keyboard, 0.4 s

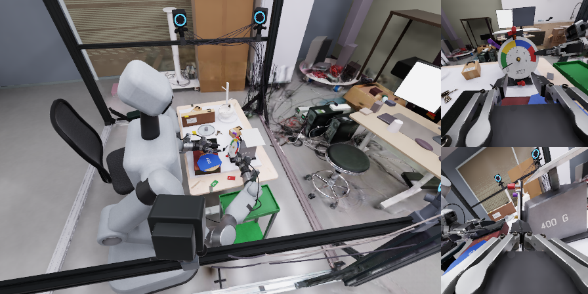R 119 956 899, -23 4 97, 88 43 19, 3. L 1 961 944, 94 29 18, 19 -1 -98, 49. Camera 1070, 1 71 71, 100 -1 0

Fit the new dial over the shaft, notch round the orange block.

R> d2 f1 w1 x3
